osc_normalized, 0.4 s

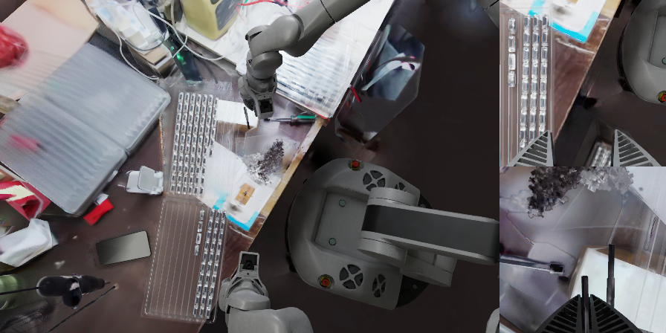R 565 -197 76, 6 -1 -100, 88 48 5, 6. L 449 298 171, 7 -7 -99, -98 -19 -6, 59. Camera 448 220 1153, 7 -21 -97, -96 -29 0

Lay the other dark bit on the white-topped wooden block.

[0.003, 0.005, -0.044, 0.000, 0.000, 0.000, 1.00, 0.000, 0.000, 0.000, 0.000, 0.000, 0.000, 0.00]
